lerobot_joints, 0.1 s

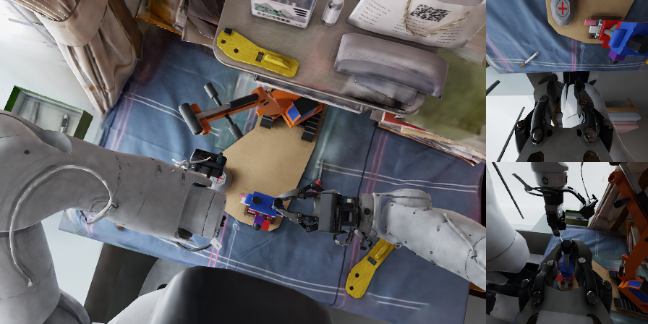R joints 36 -61 -79 -107 -29 -20 -65, 297 -46 307, -15 98 -11, 99 15 1, 18. L joints -53 -81 52 -130 -107 32 -2, 236 100 222, 0 0 -100, 0 -100 0, 28. Camera 218 8 1192, 16 4 -99, 27 -96 0
{"right_j1.pos": 36.0, "right_j2.pos": -60.6, "right_j3.pos": -79.0, "right_j4.pos": -107.5, "right_j5.pos": -29.2, "right_j6.pos": -19.6, "right_j7.pos": -64.8, "right_grip.pos": 15, "left_j1.pos": -52.5, "left_j2.pos": -80.7, "left_j3.pos": 52.5, "left_j4.pos": -129.8, "left_j5.pos": -106.9, "left_j6.pos": 32.0, "left_j7.pos": -2.5, "left_grip.pos": 24}

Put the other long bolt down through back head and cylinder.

{"right_j1.pos": 32.7, "right_j2.pos": -61.2, "right_j3.pos": -78.5, "right_j4.pos": -105.4, "right_j5.pos": -29.8, "right_j6.pos": -18.3, "right_j7.pos": -65.4, "right_grip.pos": 0, "left_j1.pos": -52.5, "left_j2.pos": -80.7, "left_j3.pos": 52.5, "left_j4.pos": -129.8, "left_j5.pos": -106.9, "left_j6.pos": 32.0, "left_j7.pos": -2.5, "left_grip.pos": 23}
